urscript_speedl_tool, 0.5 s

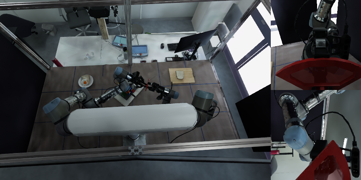R 108 1168 596, -94 -21 27, 20 -98 -7, 83. L 96 1188 600, 84 49 -24, -28 1 -96, 22. Camera 1651, 0 91 42, 100 0 0

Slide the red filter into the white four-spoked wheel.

speedl(in_tool([0.000, 0.000, 0.000, 0.00, 0.00, 0.00]), a=5) # right
rq_move(128) # right
speedl(in_tool([0.000, 0.000, 0.000, 0.00, 0.00, 0.00]), a=5) # left
rq_move(255) # left
